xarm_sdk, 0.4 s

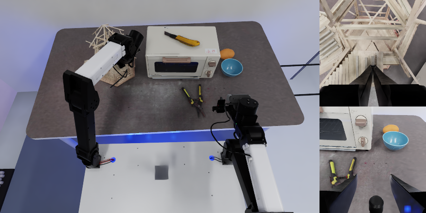R 230 -304 148, 88 0 -48, 0 -100 0, 55. L 441 180 165, 46 33 -82, 59 -81 0, 3. Camera -176 5 847, 47 -1 -88, -3 -100 -1
right.set_servo_cartesian([230.0, -304.4, 148.0, 179.7, -61.6, 0.1])
right.set_gripper_position(535)
left.set_servo_cartesian([441.4, 179.6, 164.8, 179.8, -34.6, 36.4])
left.set_gripper_position(33)

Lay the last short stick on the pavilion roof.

right.set_servo_cartesian([230.1, -304.5, 148.0, 179.8, -61.6, 0.0])
right.set_gripper_position(546)
left.set_servo_cartesian([442.4, 179.6, 159.4, 179.7, -34.7, 36.1])
left.set_gripper_position(153)
